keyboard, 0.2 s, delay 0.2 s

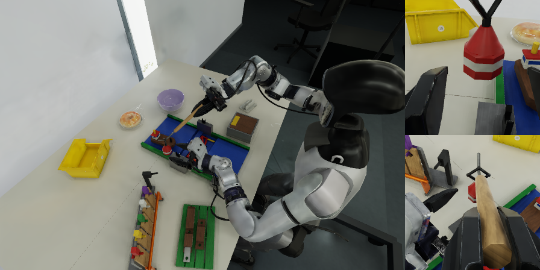R -21 447 464, -81 49 -32, -38 -2 92, 12. L -94 584 412, -92 6 39, 39 -2 92, 53. Camera 701, 0 77 64, 100 0 0

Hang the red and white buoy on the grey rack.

R> x12 L> a7 f2 w2 x1
